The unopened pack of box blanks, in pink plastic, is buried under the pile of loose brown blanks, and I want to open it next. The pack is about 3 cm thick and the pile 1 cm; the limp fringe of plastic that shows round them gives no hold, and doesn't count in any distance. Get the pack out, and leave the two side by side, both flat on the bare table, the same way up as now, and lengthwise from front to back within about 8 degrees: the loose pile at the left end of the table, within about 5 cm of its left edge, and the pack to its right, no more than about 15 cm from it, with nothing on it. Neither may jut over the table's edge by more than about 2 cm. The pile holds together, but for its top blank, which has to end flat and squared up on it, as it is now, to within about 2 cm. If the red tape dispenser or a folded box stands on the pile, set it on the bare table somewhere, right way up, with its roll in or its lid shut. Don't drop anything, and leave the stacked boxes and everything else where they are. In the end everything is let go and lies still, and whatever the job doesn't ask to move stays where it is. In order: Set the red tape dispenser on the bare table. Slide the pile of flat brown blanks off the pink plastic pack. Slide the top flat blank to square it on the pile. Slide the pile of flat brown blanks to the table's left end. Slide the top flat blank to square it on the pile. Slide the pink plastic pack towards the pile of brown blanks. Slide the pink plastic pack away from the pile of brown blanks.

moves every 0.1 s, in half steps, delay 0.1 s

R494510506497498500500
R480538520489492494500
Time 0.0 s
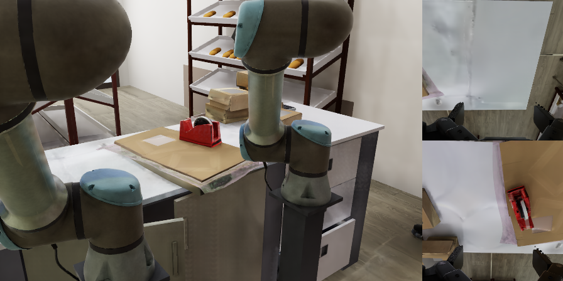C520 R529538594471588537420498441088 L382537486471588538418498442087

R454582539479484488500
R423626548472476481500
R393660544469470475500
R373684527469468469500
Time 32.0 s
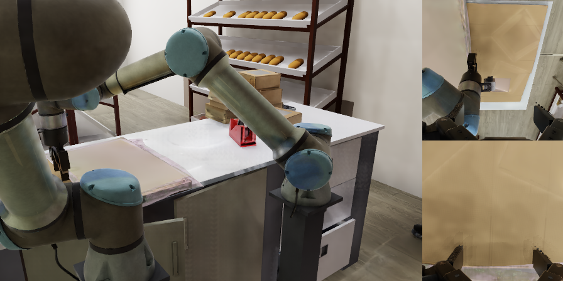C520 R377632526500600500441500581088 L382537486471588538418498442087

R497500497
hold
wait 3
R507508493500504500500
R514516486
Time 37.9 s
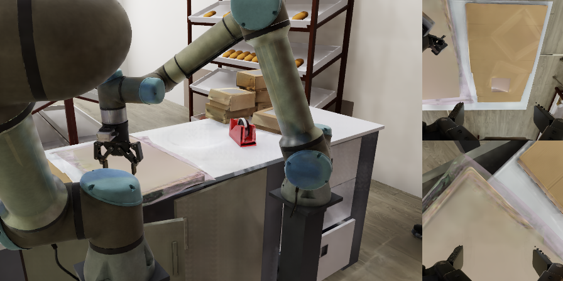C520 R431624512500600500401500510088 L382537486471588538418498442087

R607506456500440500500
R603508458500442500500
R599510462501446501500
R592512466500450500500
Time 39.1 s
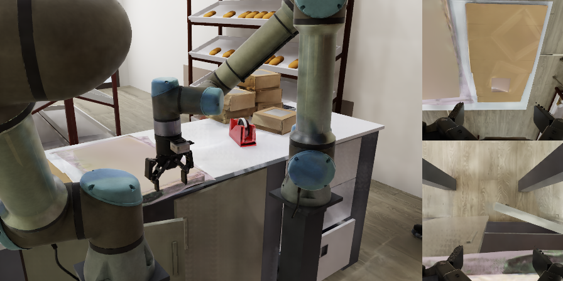C520 R470628497500600500419500441088 L382537486471588538418498442087

hold
hold
R496512501
R496526501
R496534501
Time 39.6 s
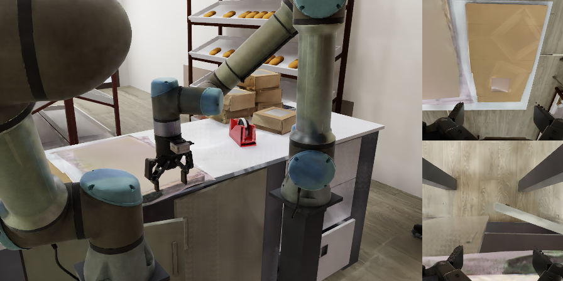C520 R470629497500600500419500441088 L382537486471588538418498442087

R499536501
R497534503
R499530501
R493524510
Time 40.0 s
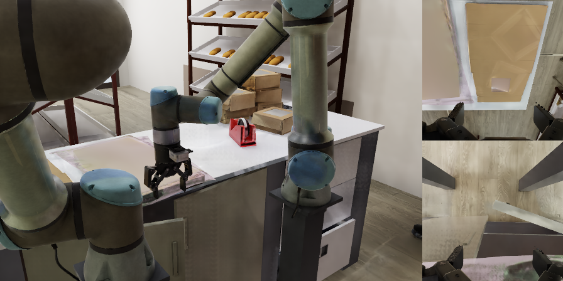C520 R469635498500600500419500441088 L382537486471588538418498442087

R487520516
R489514514
R487506516
R486502520
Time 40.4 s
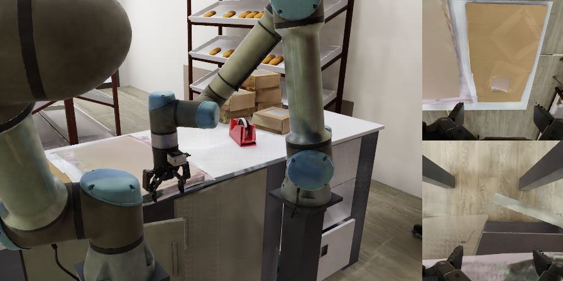C520 R467638500501600500419500441088 L382537486471588538418498442087

R481500528
R482500527
R482500527
R480502526
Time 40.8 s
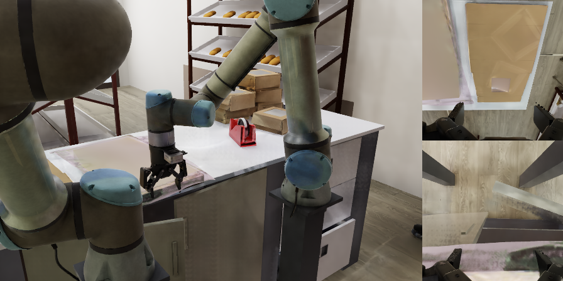C520 R464638504500600500419500441088 L382537486471588538418498442087

R479502527
R481502528
R481500528
R481500528
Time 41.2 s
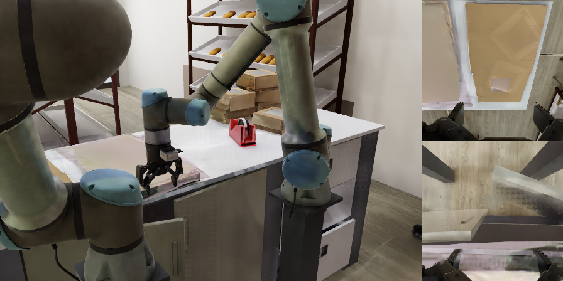C520 R461638509500600500419500441088 L382537486471588538418498442087

R481500528
R482502527
R488502521
R492502514
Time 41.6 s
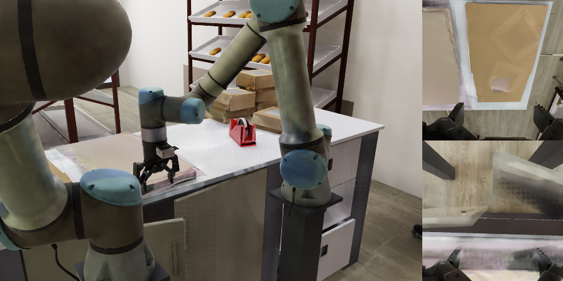C520 R457638513500600500419500441088 L382537486471588538418498442087

R501496501
R506492491
R507492490
R506486491
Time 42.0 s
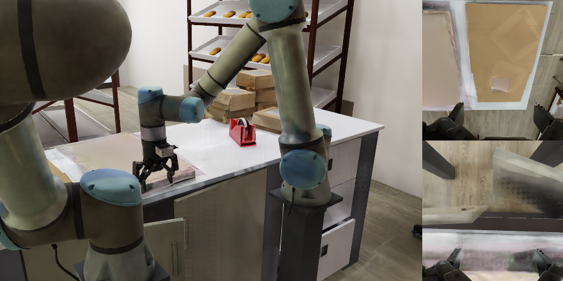C520 R457637514500600500419500441088 L382537486471588538418498442087

R506476494
R506466494
R503466497
R501466496
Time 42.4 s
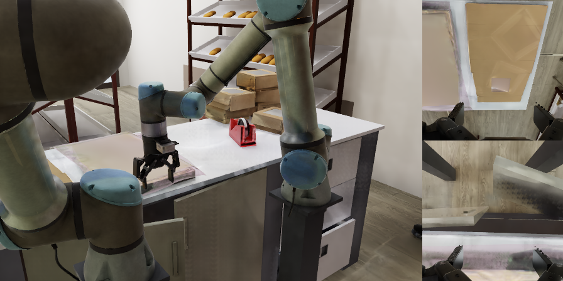C520 R458633512501600500419501441088 L382537486471588538418498442087

R501466496
R501476496
R501490499
hold
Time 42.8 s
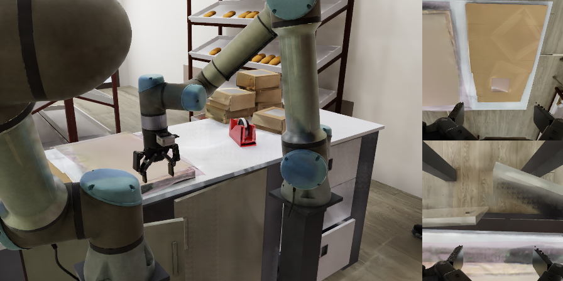C520 R459628512501600500419501441088 L382537486471588538418498442087

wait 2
R496488504
R490456516
R483412534
R485368547
R493336552
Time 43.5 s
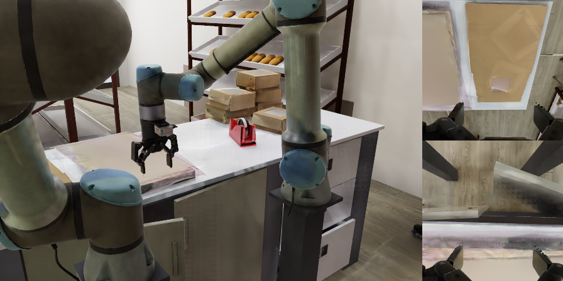C520 R457618515501600500419501441088 L382537486471588538418498442087

R508318549
R523316545
R534332534
R537364522
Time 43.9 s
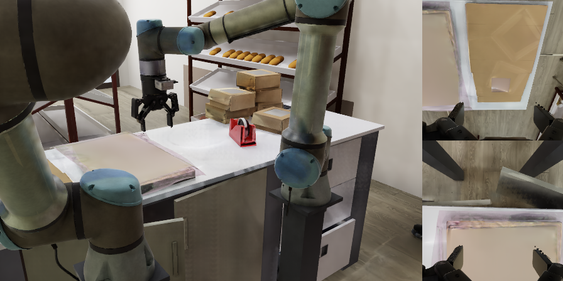C520 R459587524501600500419500441088 L382537486471588538418498442087

R527410512
R514458506
R504490501
hold
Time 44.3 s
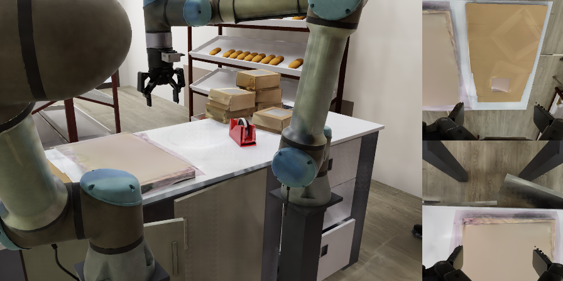C520 R463572526501600500419500441088 L382537486471588538418498442087

hold
hold
hold
hold
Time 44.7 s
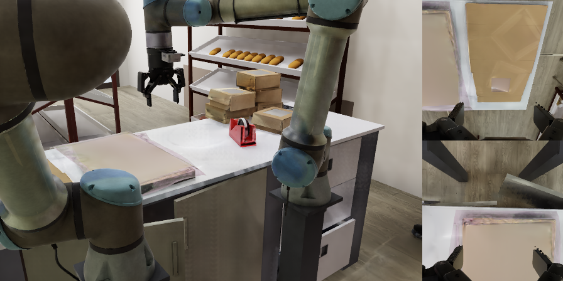C520 R463572526501600500419500441088 L382537486471588538418498442087

hold
hold
hold
hold
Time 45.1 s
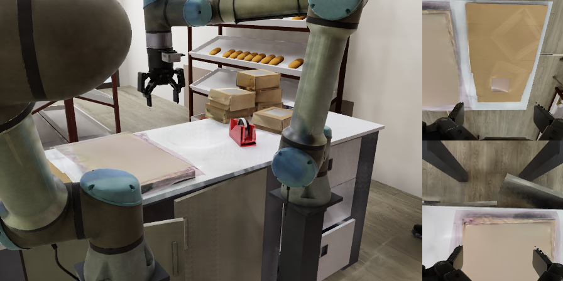C520 R463572526501600500419500441088 L382537486471588538418498442087

hold
hold
hold
hold
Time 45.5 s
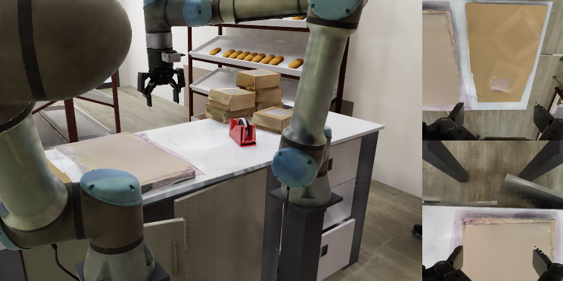C520 R463572526501600500419500441088 L382537486471588538418498442087

done
